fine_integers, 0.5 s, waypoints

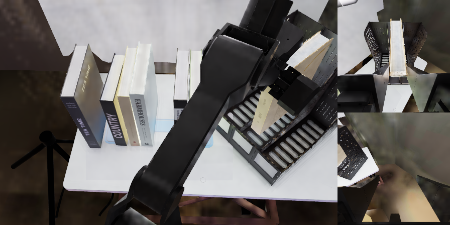R 358 -255 288, 76 -1 -65, -2 -100 -1, 86. L 528 220 298, 70 -23 -67, -31 -95 1, 27. Camera 106 180 736, 44 33 -84, 56 -83 -3
35787,-25528,28774,-28462,373,-13215,8590,52771,22033,29810,27224,-4283,12037,2697

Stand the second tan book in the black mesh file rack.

35767,-25548,28833,-28455,382,-13235,8584,53789,21617,26914,27581,-4316,11462,0
